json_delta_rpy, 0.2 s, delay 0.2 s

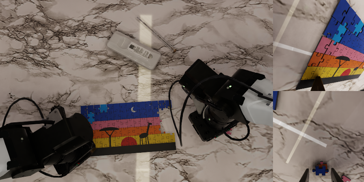R 196 -182 20, -1 2 -100, 50 -87 -2, 33. L 143 88 17, 20 -43 -88, 52 -71 47, 0. Camera -2 -4 859, 32 -1 -95, 2 -100 2

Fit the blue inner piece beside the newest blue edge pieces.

{"right": {"position": {"x": -0.3, "y": -0.3, "z": -0.3}}}
